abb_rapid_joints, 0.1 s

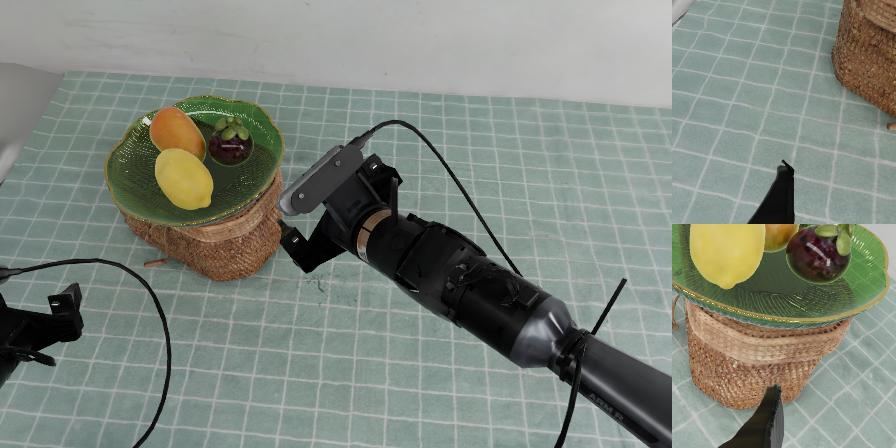R joints 50 95 -78 -25 19 13, 351 62 251, 66 56 -51, 73 -64 23, 93. L joints 40 38 -27 -39 37 47, 222 374 193, 79 20 -57, 24 -97 0, 80. Camera -14 3 739, 56 6 -82, 10 -99 0
T_ROB_R: MoveAbsJ [49.5,94.6,-77.6,-25.3,19.4,12.7], vmax, fine, tool0;
T_ROB_R: g_MoveTo 92.9;
T_ROB_L: MoveAbsJ [39.6,38.3,-27.3,-38.5,37.0,46.7], vmax, fine, tool0;
T_ROB_L: g_MoveTo 80.1;

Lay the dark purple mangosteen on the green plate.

T_ROB_R: MoveAbsJ [49.6,93.0,-74.8,-25.7,18.6,13.0], vmax, fine, tool0;
T_ROB_R: g_MoveTo 93.9;
T_ROB_L: g_MoveTo 81.2;
